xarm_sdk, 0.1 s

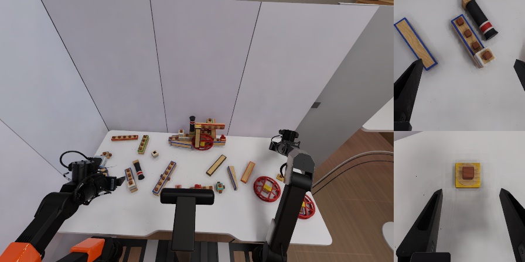R 533 -509 44, 66 -23 -72, -34 -94 -1, 59. L 225 327 175, 69 -1 -72, -3 -100 -1, 97. Camera -100 -13 808, 70 -1 -72, 3 -100 4
right.set_servo_cartesian([532.8, -509.1, 43.9, -179.2, -44.2, -20.5])
right.set_gripper_position(520)
left.set_servo_cartesian([224.6, 326.9, 174.7, -179.6, -43.9, -1.8])
left.set_gripper_position(850)

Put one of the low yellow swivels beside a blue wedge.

right.set_servo_cartesian([533.6, -508.5, 45.7, -179.3, -44.3, -20.4])
right.set_gripper_position(527)
left.set_servo_cartesian([224.7, 326.9, 174.8, -179.6, -43.9, -1.7])
